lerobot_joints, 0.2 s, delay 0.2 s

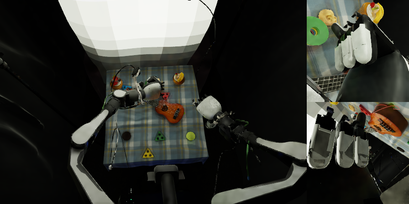R joints -55 -39 47 6 43 -73, 403 -220 67, 2 42 -91, -87 -44 -22, 93, tips 37 135 71, 40 13 87, 26 79 3, 39 82 -12, 57 74 -22. L joints 27 -90 105 80 -42 57, 598 29 38, 59 2 -80, 0 -100 -3, 56, tips 21 -113 83, 22 -35 89, 19 -76 14, 35 -76 4, 52 -75 -7. Camera 71 33 1095, 37 -2 -93, -6 -100 -1
{"right_j1.pos": -54.9, "right_j2.pos": -38.5, "right_j3.pos": 47.1, "right_j4.pos": 6.0, "right_j5.pos": 42.9, "right_j6.pos": -72.8, "right_grip.pos": 100, "right_thumb_x.pos": 36.5, "right_thumb_y.pos": 135.3, "right_thumb_z.pos": 71.1, "right_index_x.pos": 39.6, "right_index_y.pos": 13.4, "right_index_z.pos": 87.2, "right_middle_x.pos": 25.9, "right_middle_y.pos": 79.4, "right_middle_z.pos": 3.5, "right_ring_x.pos": 39.2, "right_ring_y.pos": 82.0, "right_ring_z.pos": -12.1, "right_little_x.pos": 56.6, "right_little_y.pos": 73.7, "right_little_z.pos": -21.7, "left_j1.pos": 27.4, "left_j2.pos": -89.5, "left_j3.pos": 105.0, "left_j4.pos": 80.5, "left_j5.pos": -41.8, "left_j6.pos": 57.4, "left_grip.pos": 59, "left_thumb_x.pos": 21.0, "left_thumb_y.pos": -112.7, "left_thumb_z.pos": 82.5, "left_index_x.pos": 22.4, "left_index_y.pos": -34.9, "left_index_z.pos": 89.2, "left_middle_x.pos": 18.7, "left_middle_y.pos": -76.0, "left_middle_z.pos": 14.2, "left_ring_x.pos": 35.1, "left_ring_y.pos": -75.5, "left_ring_z.pos": 3.6, "left_little_x.pos": 51.8, "left_little_y.pos": -75.0, "left_little_z.pos": -7.0}

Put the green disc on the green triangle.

{"right_j1.pos": -54.9, "right_j2.pos": -38.5, "right_j3.pos": 47.1, "right_j4.pos": 6.0, "right_j5.pos": 42.9, "right_j6.pos": -72.8, "right_grip.pos": 100, "right_thumb_x.pos": 36.5, "right_thumb_y.pos": 135.3, "right_thumb_z.pos": 71.1, "right_index_x.pos": 39.6, "right_index_y.pos": 13.4, "right_index_z.pos": 87.2, "right_middle_x.pos": 25.9, "right_middle_y.pos": 79.4, "right_middle_z.pos": 3.5, "right_ring_x.pos": 39.2, "right_ring_y.pos": 82.0, "right_ring_z.pos": -12.1, "right_little_x.pos": 56.6, "right_little_y.pos": 73.7, "right_little_z.pos": -21.7, "left_j1.pos": 27.5, "left_j2.pos": -89.5, "left_j3.pos": 105.1, "left_j4.pos": 80.2, "left_j5.pos": -41.9, "left_j6.pos": 57.7, "left_grip.pos": 49, "left_thumb_x.pos": 21.5, "left_thumb_y.pos": -110.2, "left_thumb_z.pos": 82.2, "left_index_x.pos": 22.8, "left_index_y.pos": -37.5, "left_index_z.pos": 88.6, "left_middle_x.pos": 18.7, "left_middle_y.pos": -76.0, "left_middle_z.pos": 14.2, "left_ring_x.pos": 35.1, "left_ring_y.pos": -75.5, "left_ring_z.pos": 3.6, "left_little_x.pos": 51.8, "left_little_y.pos": -75.0, "left_little_z.pos": -7.0}
